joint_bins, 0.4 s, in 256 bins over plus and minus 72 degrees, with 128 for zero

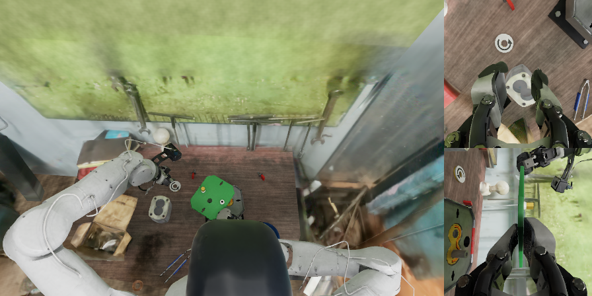R joints -19 -31 -21 -130 -130 18 27, 336 8 231, 57 82 -4, 3 3 100, 6. L joints -47 -49 58 -97 -25 -13 -36, 484 218 222, 26 -29 -92, -70 -71 3, 27. Camera 78 20 1211, 49 -1 -87, 1 -100 2

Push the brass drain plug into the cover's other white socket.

130 139 131 122 172 140 105 0 132 127 125 130 134 119 136 60
